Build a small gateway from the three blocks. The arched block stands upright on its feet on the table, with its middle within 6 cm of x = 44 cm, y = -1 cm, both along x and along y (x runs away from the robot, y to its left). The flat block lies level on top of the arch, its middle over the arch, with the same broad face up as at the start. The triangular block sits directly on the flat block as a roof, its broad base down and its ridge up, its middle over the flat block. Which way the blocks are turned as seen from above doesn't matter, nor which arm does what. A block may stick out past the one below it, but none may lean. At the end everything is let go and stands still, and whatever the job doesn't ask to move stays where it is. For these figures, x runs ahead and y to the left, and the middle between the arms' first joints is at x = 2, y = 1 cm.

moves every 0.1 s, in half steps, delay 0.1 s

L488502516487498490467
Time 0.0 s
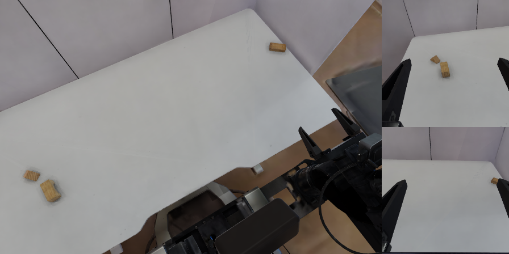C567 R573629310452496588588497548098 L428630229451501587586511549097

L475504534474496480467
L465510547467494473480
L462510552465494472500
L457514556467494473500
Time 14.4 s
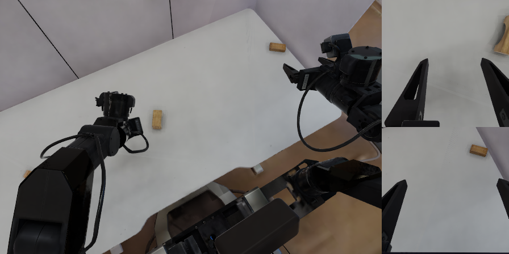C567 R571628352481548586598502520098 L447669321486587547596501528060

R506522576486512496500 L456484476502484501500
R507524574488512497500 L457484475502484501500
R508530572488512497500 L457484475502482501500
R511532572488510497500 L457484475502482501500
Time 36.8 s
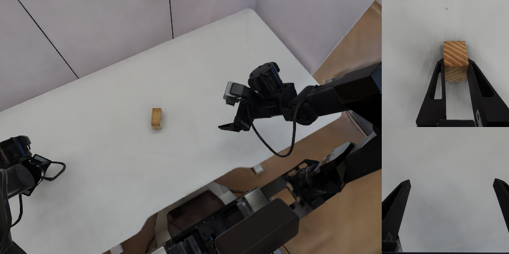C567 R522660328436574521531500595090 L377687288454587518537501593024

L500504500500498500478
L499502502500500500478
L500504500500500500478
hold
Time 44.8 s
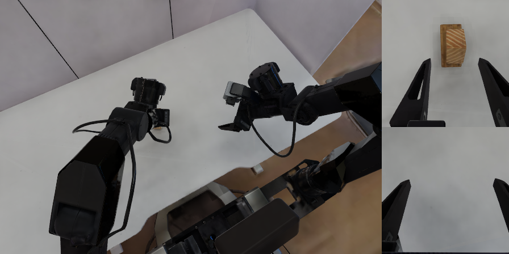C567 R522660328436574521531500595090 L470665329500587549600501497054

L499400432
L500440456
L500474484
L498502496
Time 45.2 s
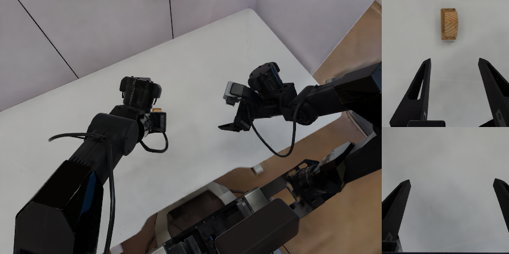C567 R522660328436574521531500595090 L470649320501586550600501497054

L499504497
hold
hold
hold
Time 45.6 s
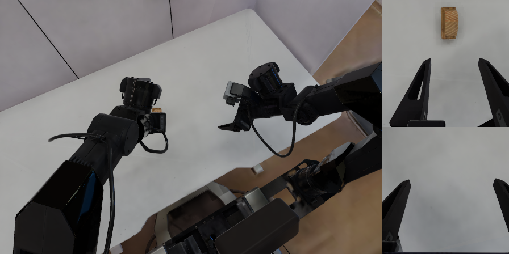C567 R522660328436574521531500595090 L469650319501587550600501497054

hold
hold
hold
hold
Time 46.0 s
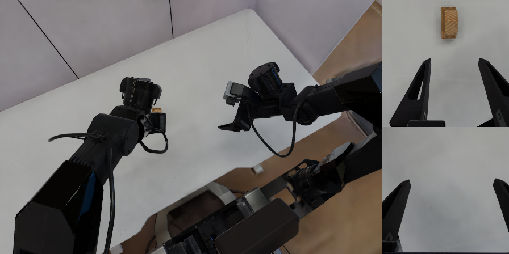C567 R522660328436574521531500595090 L469650319501587550600501497054

hold
hold
hold
hold
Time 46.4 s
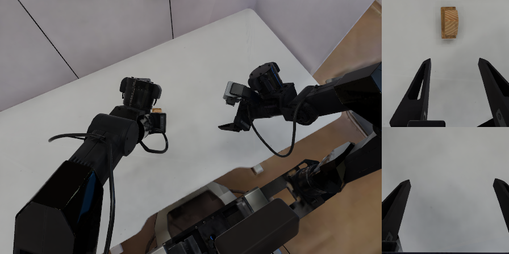C567 R522660328436574521531500595090 L469650319501587550600501497054

hold
hold
hold
hold
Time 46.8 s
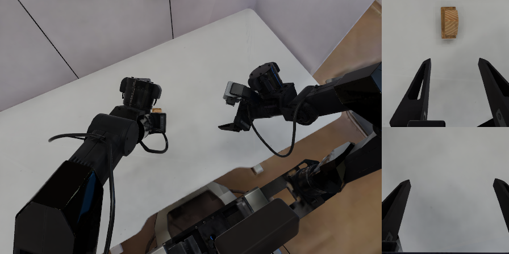C567 R522660328436574521531500595090 L469650319501587550600501497054

done
